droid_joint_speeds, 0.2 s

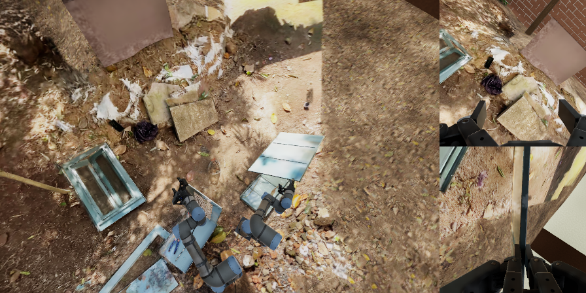R joints -184 -86 -134 12 96 -124, -144 -792 603, 5 -88 -47, 51 -38 77, 7. L joints -116 -100 -54 -47 97 -45, 591 -159 1059, 88 -31 -35, -2 -78 62, 87. Camera 129 15 2518, 22 -35 -91, -85 -53 0

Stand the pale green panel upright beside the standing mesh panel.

[0.00, 0.00, 0.00, 0.00, 0.00, 0.00, 1.00, -0.71, -0.19, 0.34, 0.27, 0.11, -0.52, 0.00]
